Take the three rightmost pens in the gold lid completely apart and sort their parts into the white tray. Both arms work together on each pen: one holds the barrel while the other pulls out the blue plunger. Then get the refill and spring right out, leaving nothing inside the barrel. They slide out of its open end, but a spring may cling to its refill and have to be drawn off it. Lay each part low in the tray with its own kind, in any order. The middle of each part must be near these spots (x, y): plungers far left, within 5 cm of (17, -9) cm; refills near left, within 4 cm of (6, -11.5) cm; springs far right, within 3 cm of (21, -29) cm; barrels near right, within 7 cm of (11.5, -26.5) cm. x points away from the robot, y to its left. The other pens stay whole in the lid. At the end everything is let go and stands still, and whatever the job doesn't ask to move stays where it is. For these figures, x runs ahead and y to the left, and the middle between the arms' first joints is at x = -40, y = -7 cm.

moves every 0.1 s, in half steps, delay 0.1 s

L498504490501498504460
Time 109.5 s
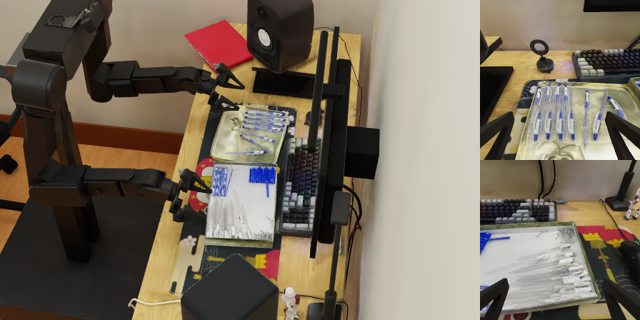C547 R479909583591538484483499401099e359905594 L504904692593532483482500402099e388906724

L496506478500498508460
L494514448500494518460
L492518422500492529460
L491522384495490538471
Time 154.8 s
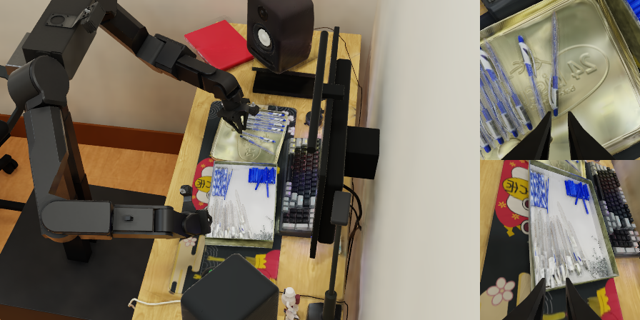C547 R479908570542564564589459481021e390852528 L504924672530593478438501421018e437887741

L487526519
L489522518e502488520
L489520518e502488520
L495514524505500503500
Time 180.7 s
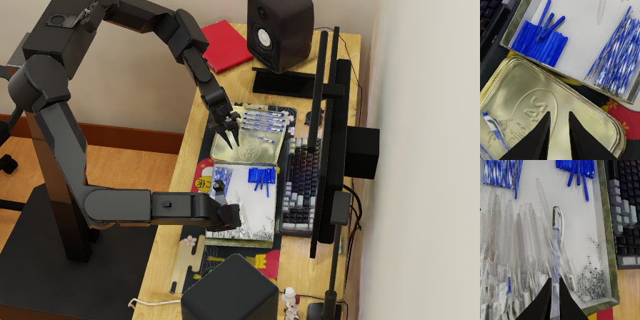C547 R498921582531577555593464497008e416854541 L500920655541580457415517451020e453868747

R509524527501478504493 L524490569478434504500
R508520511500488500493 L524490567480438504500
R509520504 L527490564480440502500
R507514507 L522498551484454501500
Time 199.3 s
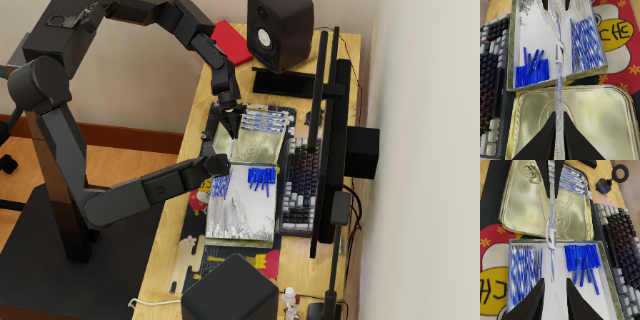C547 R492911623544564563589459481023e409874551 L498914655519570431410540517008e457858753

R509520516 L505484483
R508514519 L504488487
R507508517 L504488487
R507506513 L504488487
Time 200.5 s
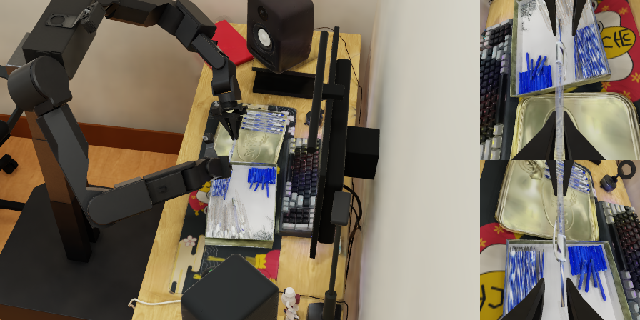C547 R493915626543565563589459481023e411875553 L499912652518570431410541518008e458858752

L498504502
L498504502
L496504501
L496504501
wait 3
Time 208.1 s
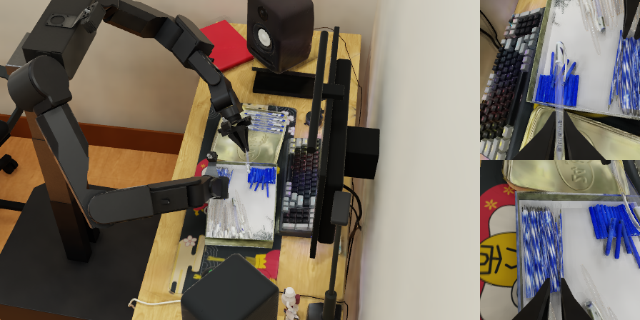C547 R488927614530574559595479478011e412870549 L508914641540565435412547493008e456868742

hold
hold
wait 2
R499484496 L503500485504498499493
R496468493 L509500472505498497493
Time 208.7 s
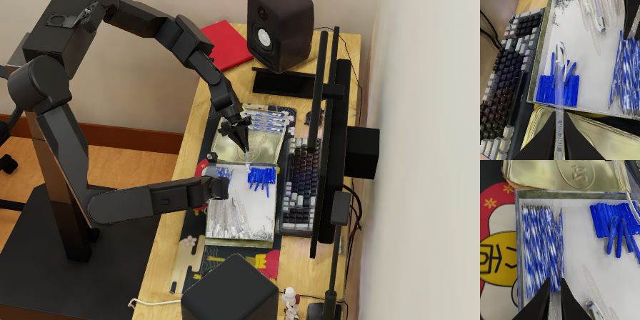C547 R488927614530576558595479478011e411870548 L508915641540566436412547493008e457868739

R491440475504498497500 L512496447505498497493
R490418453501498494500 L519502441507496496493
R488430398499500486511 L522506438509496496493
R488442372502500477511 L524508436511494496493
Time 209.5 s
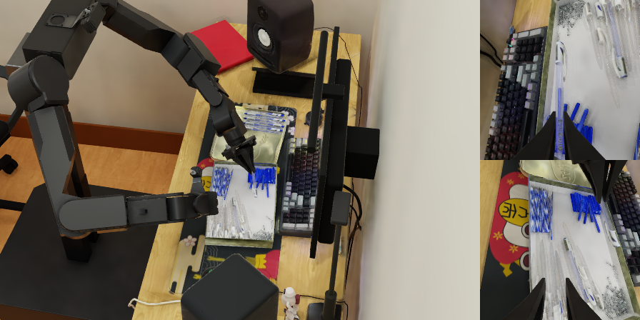C547 R481910583539567564591464482021e397856532 L513913614546571447416554498008e465867712

R486486423500502492500e465476479 L521518431522494498493
R486494440497502496500 L518516439522494500493
R492492463 L518520470531494502493
R495492466498502498500 L518522490540496504493
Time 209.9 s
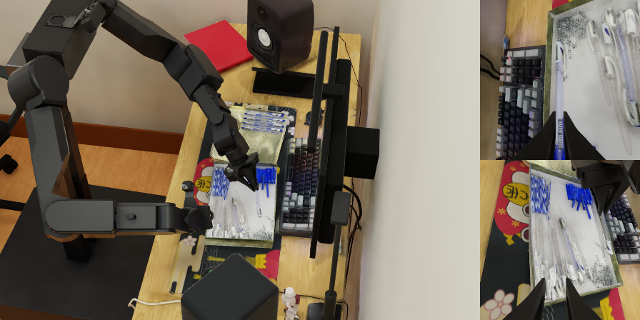C547 R479909574541564564590460482021e391852529 L515915600548578460416554506008e467861693

R496494472 L515518501531496504493
R497494476 L513514504521496502493
R498494482 L506516509513496504493
R498494482 L506514511511496502493
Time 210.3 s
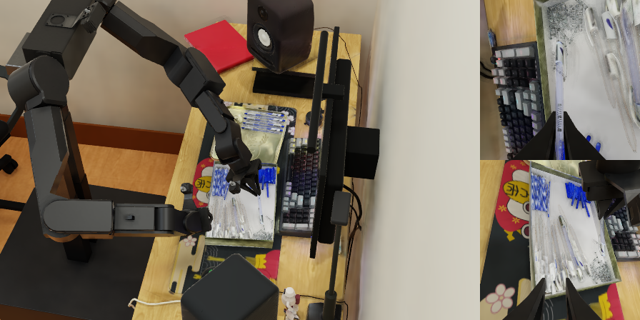C547 R479909572542564564590460482021e391851528 L516917599547584474415551514008e468856683

R498494482 L506508507506498501493
R498494482 L503504504
R499496486 L502502508
R501498494 L500502512
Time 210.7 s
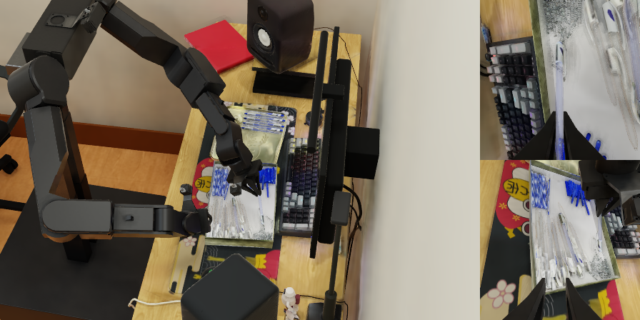C547 R479909570542565563590460481021e390851528 L516917600547585476415551515008e468855682

L502500518
L498498521
L503502526
L508508527
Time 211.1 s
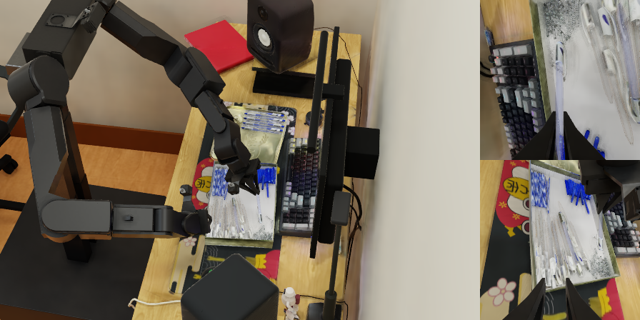C547 R479909570542565563590460481021e390851528 L516915600548585476416552516008e468855683

L504510520
L501510514
L503510514
L503512516
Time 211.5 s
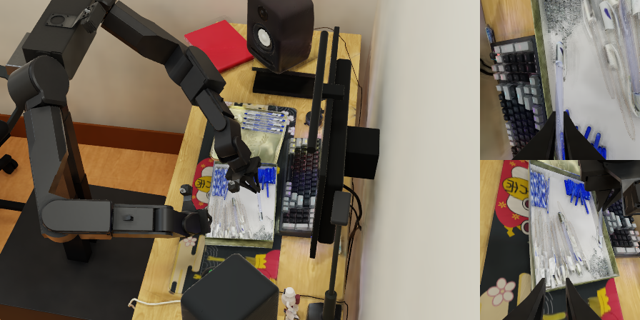C547 R479908570542565563590459481021e390851528 L516915601548584476416552516008e469855684

L503512516
L503510516
L500510508
L496508503
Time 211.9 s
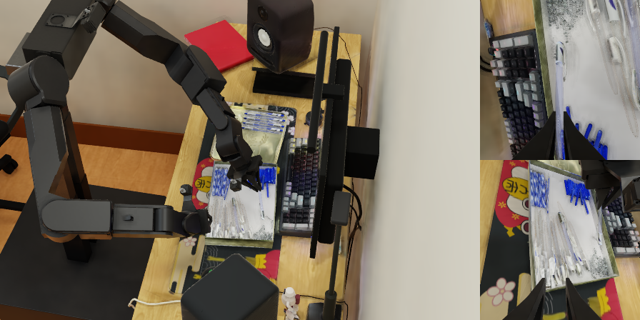C547 R479908570542565563589459481021e390851528 L517915603548585477416551515008e469856685

L496504499
hold
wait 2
L493500497493498504493
L487500498485496507493
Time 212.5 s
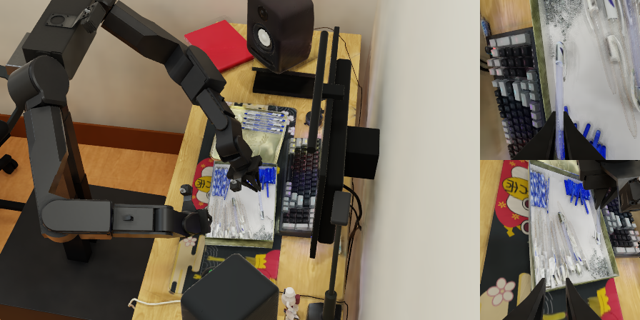C547 R479908570543565563589459481021e390851528 L516916603546585476415550514008e468858687

L473502499469492517493
L464502503457490521493
L448512504458490523493
L434522495458492527493
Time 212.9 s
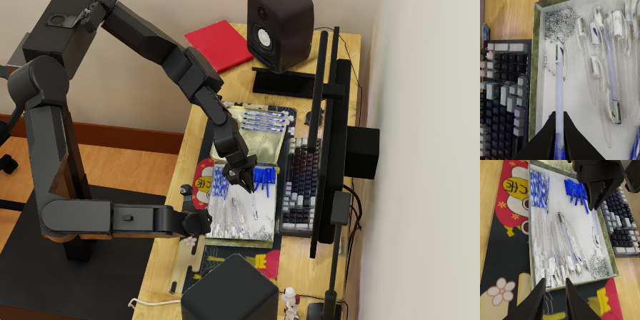C547 R479908570543565563589459481021e390851528 L509917602537582457408539496008e465866694

L428524486464496524493
L434524487471496520493
L458522494482498514493
L480524500489498508493
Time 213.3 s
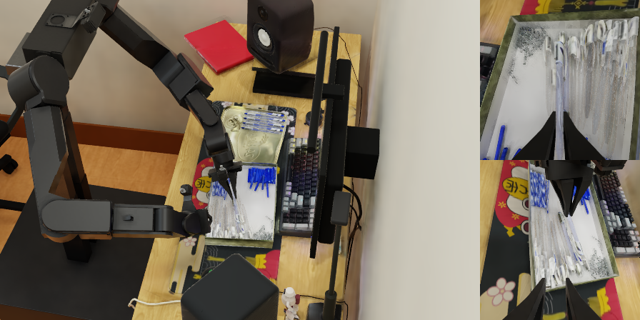C547 R479908570542565563589459481021e390851528 L496923599526576441403523487008e458876701

L496518503494498501493
L504520507
L504520509
L506518511
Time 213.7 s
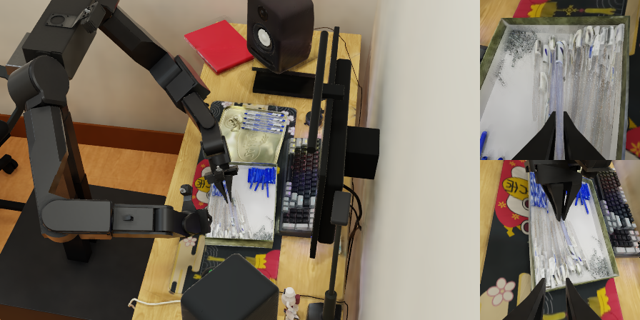C547 R479908570542565563589459481021e390851528 L494924598525574437403521485008e456878701

L506514509502500500514
L506510507502500500511
L506510509504498499509
L504508507
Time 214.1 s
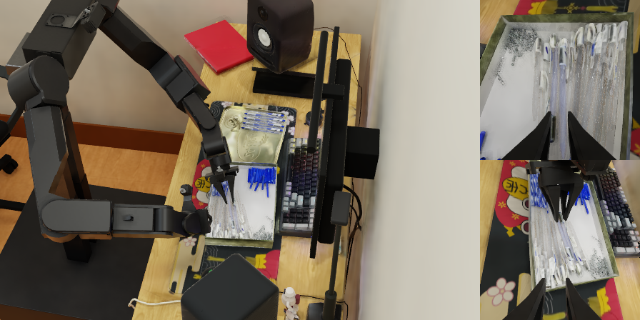C547 R479908570542565563589459481021e390851528 L495925598525573437403520485018e456878701

L504508507
L503506505
L503506505
L503504504
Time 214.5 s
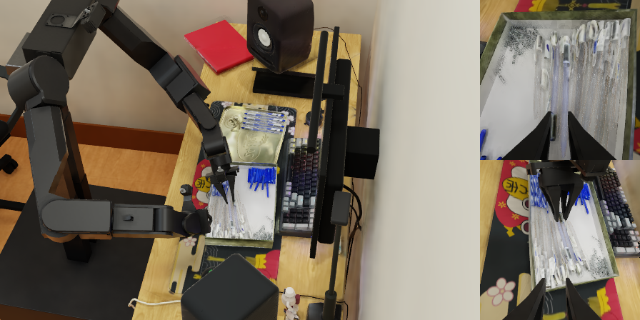C547 R479908570542565563589459481021e390851528 L495925599526574438403521485018e456878701

hold
hold
L499486504
L498472509
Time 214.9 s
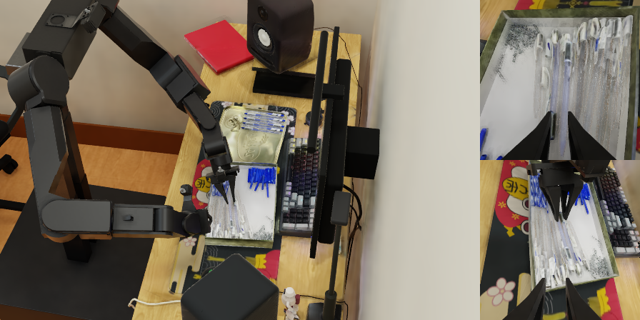C547 R479908570542565563589459481021e390851528 L495926600526575439403521485018e456878703

L494436520
L489408529
L484396552491504498522
L476402574493504497522
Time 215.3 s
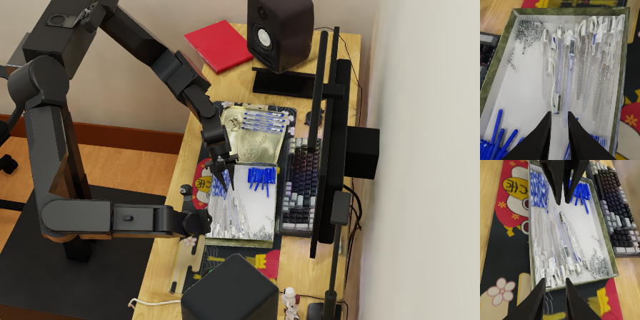C547 R479908570543565563589459481021e390851528 L494914608525576440403520485027e456878711

L473422579495502497514
L472434565493502497500
L474446534491504498500
L482458520493504497500
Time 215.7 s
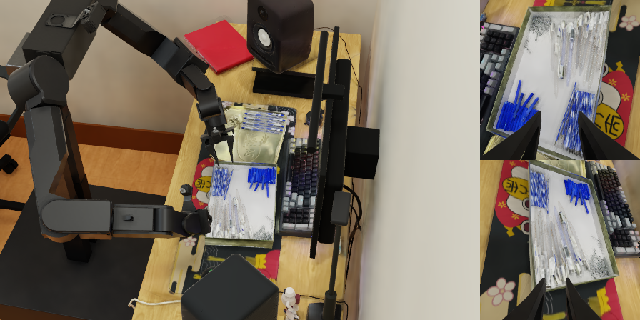C547 R479908570543565563589459481021e390851528 L491904623526575440404521485040e455878725

L488472511
L491480508e491506508
L494484501e493508504
L493488497
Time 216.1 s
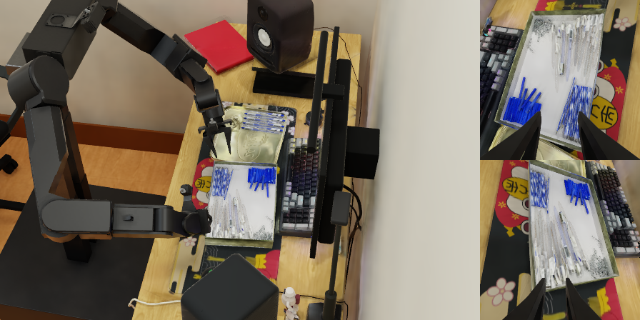C547 R479908570543565563589459481021e390851528 L490902626526575439403521485040e454878728

L495488495
L495488495
L495490495
L495490495
L497492496
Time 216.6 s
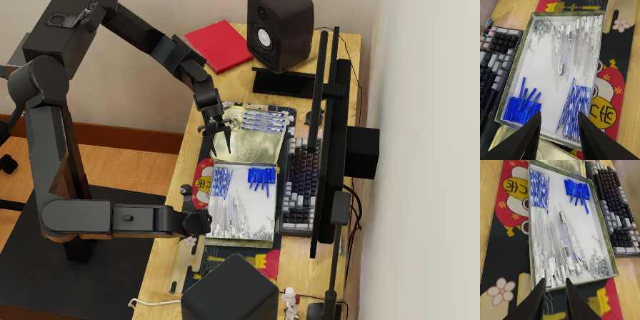C547 R479908570542565563589459481021e390851528 L489901626526575439403521485040e453878728

L497496496
L497496496
L497498496
hold
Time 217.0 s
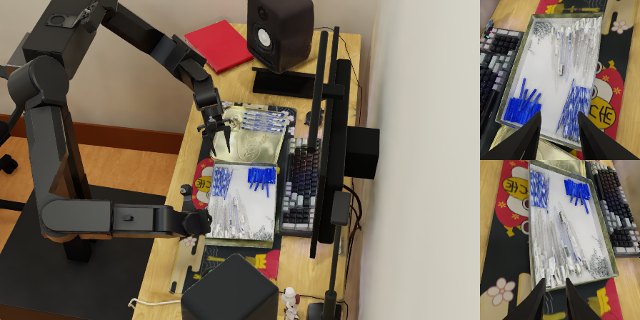C547 R479908570543565563589459481021e390851528 L489900625526574438403521485040e453878729

hold
hold
hold
hold
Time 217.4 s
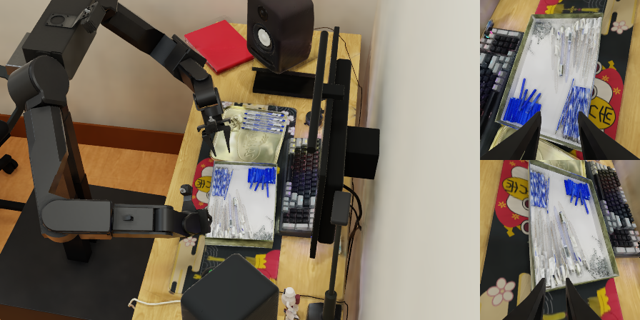C547 R479908570543565563589459481021e390851528 L489900625526574438403521485040e453878729

hold
hold
hold
hold
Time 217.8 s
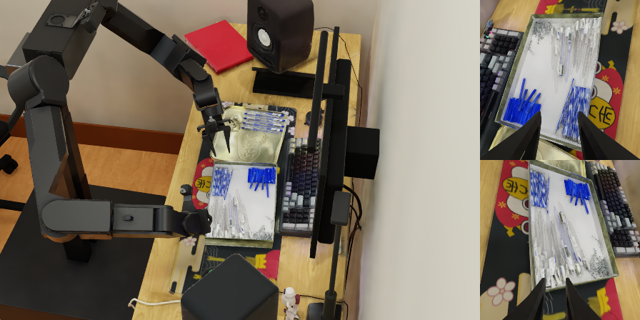C547 R479908570542565563589459481021e390851528 L489900625526574438403521485040e453878729

hold
hold
hold
hold
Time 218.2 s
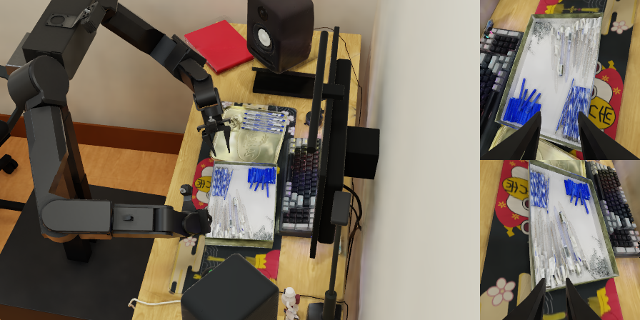C547 R479908570542565563589459481021e390851528 L489900625526574438403521485040e453878729

done
